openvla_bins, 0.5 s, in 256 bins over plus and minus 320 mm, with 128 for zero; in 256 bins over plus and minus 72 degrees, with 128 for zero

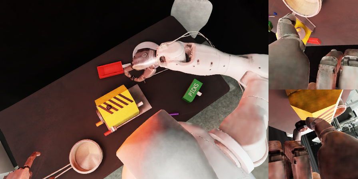R -6 -54 855, -34 54 77, 82 57 -3, 18, tips -49 -80 194, -48 -107 196, -28 -77 96, -8 -81 89, 10 -88 81. L -365 320 758, 27 5 96, -62 -75 21, 98, tips -67 38 195, -71 155 195, -29 79 95, -10 81 92, 9 87 81. Camera 1038, 0 -27 -96

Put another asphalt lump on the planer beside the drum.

103 168 120 125 138 108 36 128 128 128 128 128 128 128 128 128 128 128 128 128 128 128 128 128 128 128 128 128 255 128 128 128 128 128 128 128 128 128 128 128 128 128 128 128
